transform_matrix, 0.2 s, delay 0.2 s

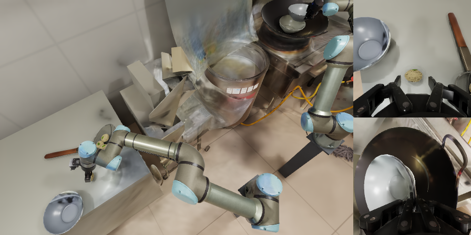R 691 -779 270, 36 -25 -90, -73 52 -44, 5. L 612 1063 79, 17 38 -91, 91 -41 0, 69. Camera 1 745 1122, 50 -24 -83, -55 -83 -9
right matrix: -0.575 -0.732 0.365 0.691 -0.818 0.518 -0.249 -0.779 -0.007 -0.442 -0.897 0.270; gripper: 0.005
left matrix: 0.372 0.913 0.168 0.612 0.830 -0.408 0.380 1.063 0.415 -0.002 -0.910 0.079; gripper: 0.069

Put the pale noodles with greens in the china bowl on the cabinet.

right matrix: -0.575 -0.733 0.364 0.691 -0.818 0.519 -0.248 -0.779 -0.007 -0.440 -0.898 0.270; gripper: 0.000
left matrix: 0.370 0.914 0.168 0.618 0.831 -0.407 0.380 1.079 0.416 -0.001 -0.910 0.028
